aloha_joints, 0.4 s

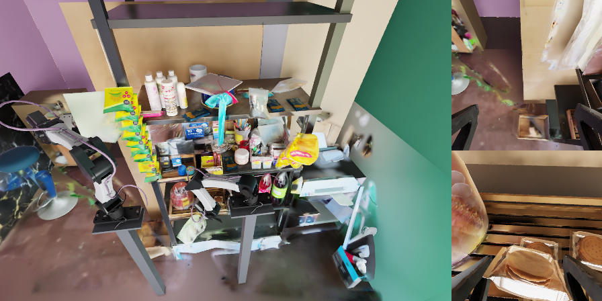R joints 61 194 73 75 46 37, 267 -76 89, 86 8 -50, 8 -100 -1, 66. L joints 50 67 69 -49 41 34, 273 470 692, 83 -2 -56, -1 -100 3, 90. Camera -606 -110 1281, 75 -10 -65, -13 -99 0
[0.879, 1.173, 1.196, -0.858, 0.710, 0.588, 1.00, 1.061, 3.392, 1.282, 1.313, 0.804, 0.641, 0.73]

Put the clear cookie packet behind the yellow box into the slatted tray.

[0.879, 1.173, 1.196, -0.858, 0.710, 0.588, 1.00, 1.056, 3.394, 1.282, 1.295, 0.796, 0.641, 0.72]
